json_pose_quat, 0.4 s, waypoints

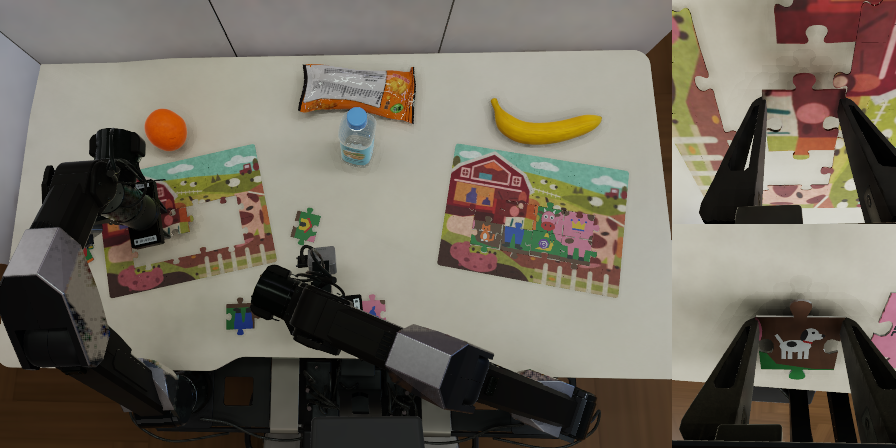R 150 49 20, 0 0 -100, 11 -99 0, 49. L 306 349 37, -1 0 -100, 98 22 -1, 44. Camera 147 -2 849, 19 5 -98, 1 -100 -5
{"right": {"position": [0.150, 0.049, 0.020], "rotation": [0.001, 0.999, 0.054, 0.002], "gripper": 0.049}, "left": {"position": [0.306, 0.349, 0.037], "rotation": [0.003, -0.626, -0.780, 0.004], "gripper": 0.044}}

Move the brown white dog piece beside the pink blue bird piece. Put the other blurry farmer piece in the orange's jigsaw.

{"right": {"position": [0.147, 0.049, 0.014], "rotation": [-0.003, 0.999, 0.054, 0.002], "gripper": 0.045}, "left": {"position": [0.308, 0.364, 0.033], "rotation": [0.005, -0.624, -0.781, 0.002], "gripper": 0.038}}
